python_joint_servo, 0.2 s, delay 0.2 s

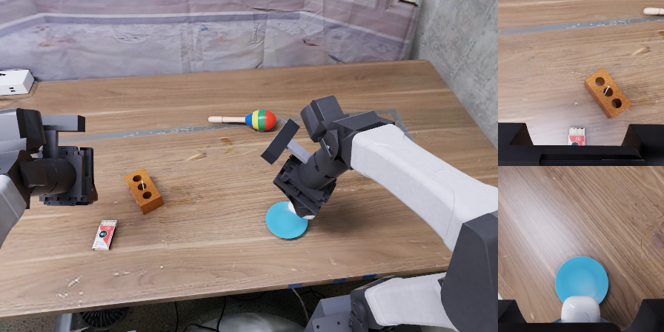R joints 12 72 54 -53 -16 -36, 227 -179 99, 25 33 -91, 77 -63 -2, 41. L joints 3 67 55 -40 9 10, 286 250 141, 61 -12 -78, -17 -98 1, 32. Camera -128 2 699, 62 -11 -78, -16 -99 1
right.servo_j([0.207, 1.262, 0.945, -0.924, -0.274, -0.626])
right.gripper.move(0.041)
left.servo_j([0.060, 1.175, 0.961, -0.697, 0.154, 0.183])
left.gripper.move(0.032)

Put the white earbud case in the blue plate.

right.servo_j([0.224, 1.289, 0.894, -0.837, -0.254, -0.591])
right.gripper.move(0.036)
